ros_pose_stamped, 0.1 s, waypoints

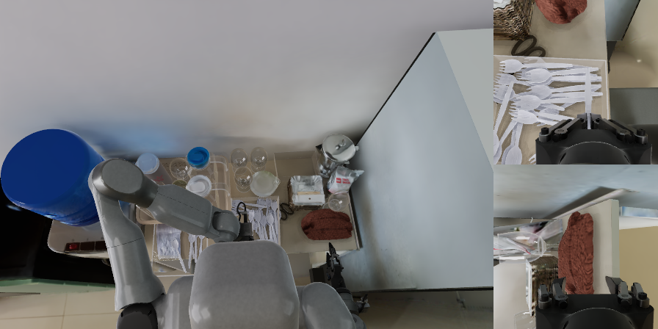R 178 -362 53, 89 -3 -46, -46 1 -89, 64. L 227 -73 65, 0 -35 -94, -100 1 0, 7. Camera 34 -48 1280, 39 -2 -92, -6 -100 -1
right_pose: {position: {x: 0.1781, y: -0.3622, z: 0.0527}, orientation: {x: -0.594, y: 0.614, z: -0.374, w: 0.361}}
right_gripper: {position: 0.0638}
left_pose: {position: {x: 0.2270, y: -0.0730, z: 0.0650}, orientation: {x: 0.692, y: -0.699, z: 0.127, w: 0.127}}
left_gripper: {position: 0.0069}

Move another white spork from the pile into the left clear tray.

right_pose: {position: {x: 0.1782, y: -0.3624, z: 0.0528}, orientation: {x: -0.592, y: 0.614, z: -0.375, w: 0.362}}
right_gripper: {position: 0.0628}
left_pose: {position: {x: 0.2217, y: -0.0275, z: 0.0772}, orientation: {x: 0.544, y: -0.822, z: 0.134, w: 0.102}}
left_gripper: {position: 0.0000}
